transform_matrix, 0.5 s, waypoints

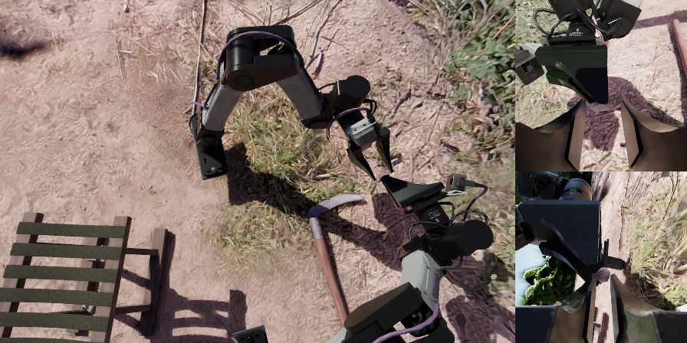R 417 48 235, -19 98 0, 31 6 -95, 16. L 400 70 251, 19 -98 1, -92 -18 -35, 40. Camera 58 -67 881, 8 32 -95, 97 -24 0
right matrix: 0.932 0.311 -0.185 0.417 0.175 0.062 0.983 0.048 0.317 -0.948 0.003 0.235; gripper: 0.016
left matrix: -0.345 -0.920 0.187 0.400 -0.059 -0.178 -0.982 0.070 0.937 -0.350 0.007 0.251; gripper: 0.040

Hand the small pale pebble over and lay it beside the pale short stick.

right gripper: 0.012
left matrix: -0.317 -0.923 0.218 0.408 -0.082 -0.203 -0.976 0.065 0.945 -0.327 -0.012 0.239
